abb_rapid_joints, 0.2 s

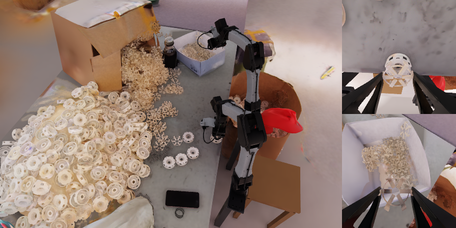R joints -49 113 106 -46 0 0, 338 -624 194, 38 -46 -80, -76 -65 1, 63. L joints -57 102 69 -57 0 -65, 168 -34 51, -1 0 -100, 13 -99 0, 62. Camera 187 743 1162, 19 -59 -79, -95 -31 0
T_ROB_R: MoveAbsJ [-49.1,113.0,105.9,-46.1,0.4,-0.1], vmax, fine, tool0;
T_ROB_R: g_MoveTo 62.6;
T_ROB_L: MoveAbsJ [-57.3,102.4,69.4,-57.4,0.4,-64.6], vmax, fine, tool0;
T_ROB_L: g_MoveTo 62.3;

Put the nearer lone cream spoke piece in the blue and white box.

T_ROB_R: MoveAbsJ [-49.1,113.5,106.3,-45.6,0.1,-0.4], vmax, fine, tool0;
T_ROB_R: g_MoveTo 49.1;
T_ROB_L: g_MoveTo 48.8;
